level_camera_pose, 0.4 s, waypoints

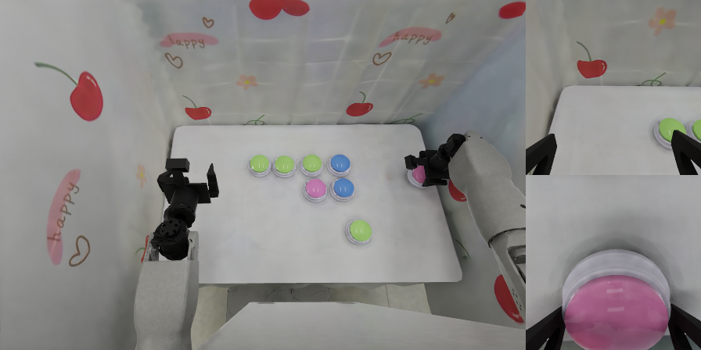R 572 872 377, 0 100 0, 8 0 100, 79. L -185 606 281, 0 39 92, 100 -1 1, 89. Base. Head 0 66. Camera 901, -1 92 40, 100 1 0
R643718344500600500508500600079 L454652320500539592600499501089 B500500500 E500500

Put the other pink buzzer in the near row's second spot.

R640711344501600499508501600059
